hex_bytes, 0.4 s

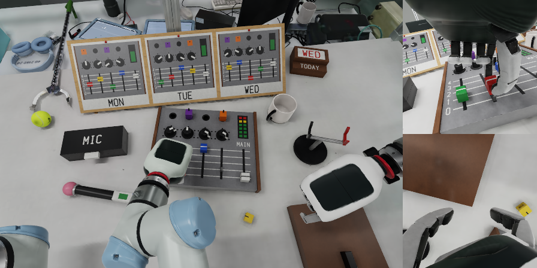R 307 629 89, 0 100 0, -93 0 -37, 51, tips 30 98 209, 31 162 208, 11 102 144, -14 105 142, -31 108 141. L -67 694 222, 1 100 2, 6 -2 100, 25, tips -29 99 210, -31 138 211, -14 98 148, 10 103 143, 26 109 141. Camera 779, 0 89 46, 100 0 0

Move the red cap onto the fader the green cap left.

8008008008008008006F68008008008008008008008008008008008008008008008027FD86D800800800E59800800800800800800800800800800800800800800800
